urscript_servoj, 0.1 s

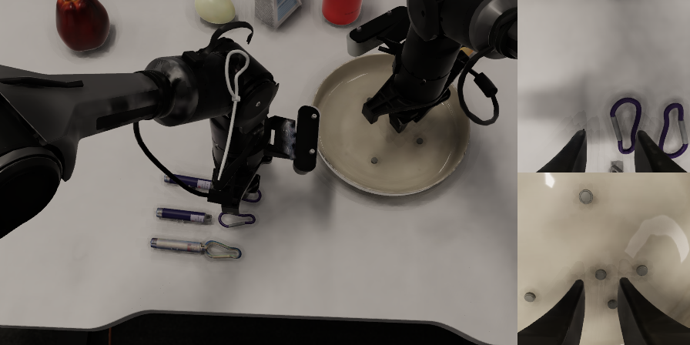R joints 22 124 -86 0 56 -13, 384 -156 38, -2 -1 -100, 57 -82 0, 21. L joints -45 121 -78 3 52 49, 290 51 26, -2 3 -100, -100 5 2, 30. Camera -9 -8 715, 41 5 -91, 7 -100 -2
servoj([0.3907, 2.1704, -1.5068, -0.0083, 0.9763, -0.2317]) # right
rq_move(200) # right
servoj([-0.7876, 2.1132, -1.3586, 0.0515, 0.8996, 0.8639]) # left
rq_move(178) # left

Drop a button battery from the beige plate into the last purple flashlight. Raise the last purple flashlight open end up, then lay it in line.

rq_move(198) # right
servoj([-0.7277, 2.1166, -1.4716, 0.0781, 1.0094, 0.7223]) # left
rq_move(179) # left
